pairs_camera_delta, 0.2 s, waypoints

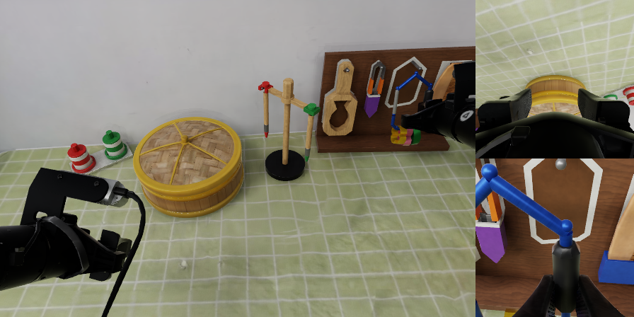R 340 -90 605, 4 -32 95, 99 -9 -7, 12. L -181 112 455, 23 15 96, -96 -15 25, 59. Camera 539, -7 -71 -70

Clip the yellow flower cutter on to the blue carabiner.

R: position x=+17 y=-13 z=+7 rotation rx=+4.6 ry=-0.1 rz=+3.2 grip=-12 | L: position x=-1 y=-1 z=+0 rotation rx=+0.2 ry=-0.2 rz=+0.2 grip=+1
